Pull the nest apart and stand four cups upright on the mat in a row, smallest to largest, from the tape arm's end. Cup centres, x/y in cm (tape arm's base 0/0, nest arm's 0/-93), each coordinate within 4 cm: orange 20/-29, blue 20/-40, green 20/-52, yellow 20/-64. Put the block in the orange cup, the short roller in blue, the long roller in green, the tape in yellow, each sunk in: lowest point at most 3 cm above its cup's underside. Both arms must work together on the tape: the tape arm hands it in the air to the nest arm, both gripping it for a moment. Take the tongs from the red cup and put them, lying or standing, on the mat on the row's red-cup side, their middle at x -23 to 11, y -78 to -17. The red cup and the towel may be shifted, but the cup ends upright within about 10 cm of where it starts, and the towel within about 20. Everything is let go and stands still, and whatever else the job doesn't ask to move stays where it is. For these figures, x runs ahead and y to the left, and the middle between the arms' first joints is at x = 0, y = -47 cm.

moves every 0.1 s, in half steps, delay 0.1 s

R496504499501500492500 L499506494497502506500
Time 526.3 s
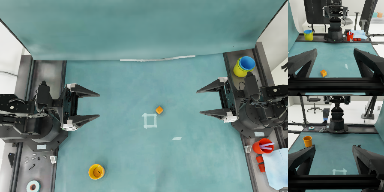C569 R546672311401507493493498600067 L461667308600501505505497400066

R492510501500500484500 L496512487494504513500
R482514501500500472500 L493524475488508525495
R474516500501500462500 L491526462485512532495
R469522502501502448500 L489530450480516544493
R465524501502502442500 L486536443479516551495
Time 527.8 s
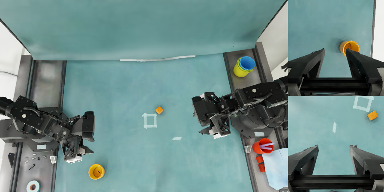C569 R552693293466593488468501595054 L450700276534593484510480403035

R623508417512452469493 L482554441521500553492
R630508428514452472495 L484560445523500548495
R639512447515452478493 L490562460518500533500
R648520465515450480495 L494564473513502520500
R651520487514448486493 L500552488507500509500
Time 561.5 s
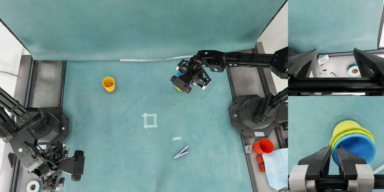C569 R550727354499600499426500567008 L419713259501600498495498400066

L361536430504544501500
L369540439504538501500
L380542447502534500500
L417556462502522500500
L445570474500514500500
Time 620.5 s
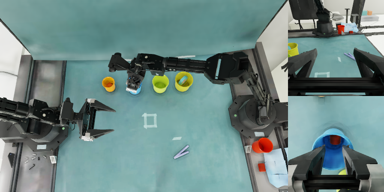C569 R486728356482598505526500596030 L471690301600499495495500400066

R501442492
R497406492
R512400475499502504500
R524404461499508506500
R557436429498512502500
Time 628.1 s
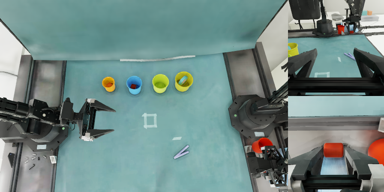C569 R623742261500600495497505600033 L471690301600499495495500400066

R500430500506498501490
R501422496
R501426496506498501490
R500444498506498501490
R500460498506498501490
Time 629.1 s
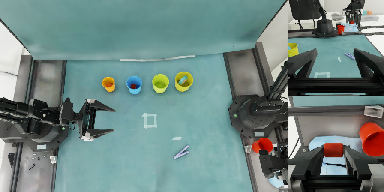C569 R623722261500600496497504600033 L471690301600499495495500400066

R498506498
R500508500
R500508502
R500508500
R500506500
R500506502
R498508502
R500508500
R500506500
R498508502
R498508502
R500508502
R500506500
R498506500
R500506500
R498508500
R498508502
R498508502
R500508502
R500508502
R486500498504500501490
R471490494504504501490
R440472483504508501490
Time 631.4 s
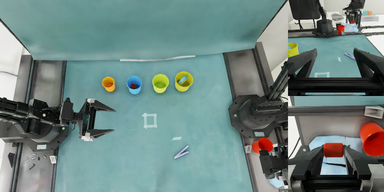C569 R622721260500600497497503600033 L471690301600499495495500400066

R418458478504510501490
R391454486504514501490
R375454496504516501490
R366466521504520499490
R365478543504522499490
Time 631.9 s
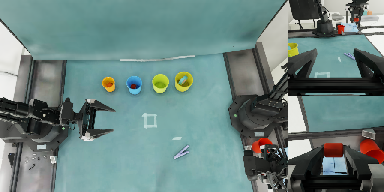C569 R599710259499600497507503600033 L471690301600499495495500400066

R369488566504524499490
R374492579502524498490
R382494594502522498490
R387494601502522498490
R394496608502522498490
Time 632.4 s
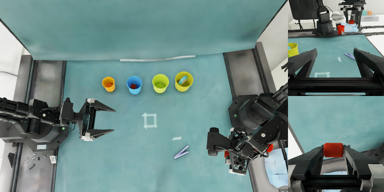C569 R574707274498600497522503598033 L471690301600499495495500400066

R399498613502522498490
R406502620502520498490
R410502624500516498490
R413504627501514496490
R413502629500512498490
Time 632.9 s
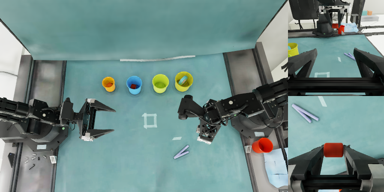C569 R553706300497600499535502594033 L471690301600499495495500400066

R417504630500506498490
R417504628
R417506630500498498490
R417506630501496496490
R419506628501492496490
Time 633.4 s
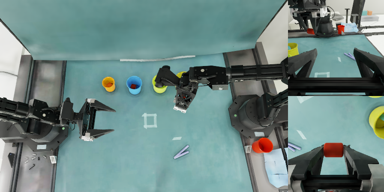C569 R535705328497600500536502593033 L471690301600499495495500400066

R419504626500488498490
R429510613500488500490
R439516602500488500490
R457538573500492500490
R471558546498494498490
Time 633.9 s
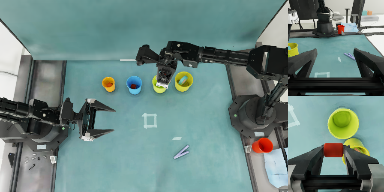C569 R519707352497600500528501596033 L471690301600499495495500400066

R482558524
R490548513
R495528505
R501516504
R506512503
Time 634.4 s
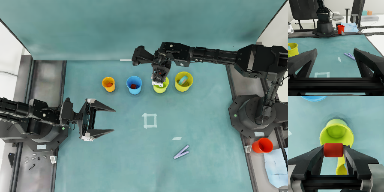C569 R516715356497600500526501597033 L471690301600499495495500400066

R505510505
R505508505
R506508503
R506510503
R506508503
R505508505
R505508505
R506508503
R506508503
R504508503
R505508505
R506508503
R506508503
R506508503
R504508503
R505508505
R506508503
R506508503
R505508505
R505508505
R506508503
R508510503
R510520503
R514532504
R517550506
R517562506
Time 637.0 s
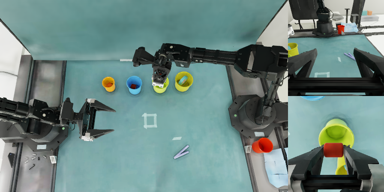C569 R516718356497600500526501597033 L471690301600499495495500400066

R515566506
R511564506
R507554505
R508546503
R510530503
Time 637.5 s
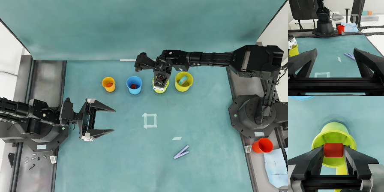C569 R518729357497600500526500597033 L471690301600499495495500400066

R506516503
R506512503498500500514
R508510503498500498507
R508508503500500498505
R508508503
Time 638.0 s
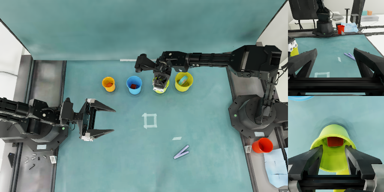C569 R517731357497600500526501597039 L471690301600499495495500400066

R508508501
R508508501
R508492501
R508474499
R507432497
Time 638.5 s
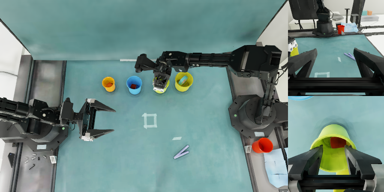C569 R518731357498600500526501597039 L471690301600499495495500400066

R499392496
R494358497509500521509
R495346495515498538509
R497350495519498551525
R501368494521496553521
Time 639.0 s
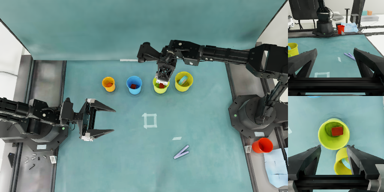C569 R518707357486599505526499597051 L471690301600499495495500400066

R501394496519496549512
R501412496518496543500
R500438498514498530500
R501454496509498521500
R500476498506498513500
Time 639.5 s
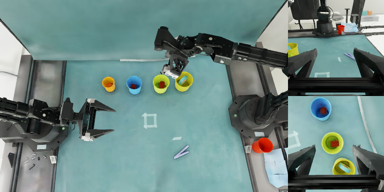C569 R519686356455588517526495596066 L471690301600499495495500400066

R499492496503498507500
hold
R500504498
hold
R498504498
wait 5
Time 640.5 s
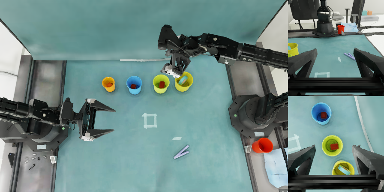C569 R519684356451585519526494596066 L471690301600499495495500400066

hold
hold
hold
hold
hold
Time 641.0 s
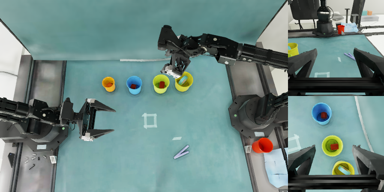C569 R519684356451585519526494596066 L471690301600499495495500400066

hold
hold
hold
hold
hold
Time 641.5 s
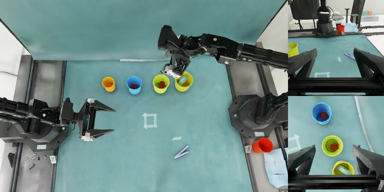C569 R519684356451585519526494596066 L471690301600499495495500400066

done
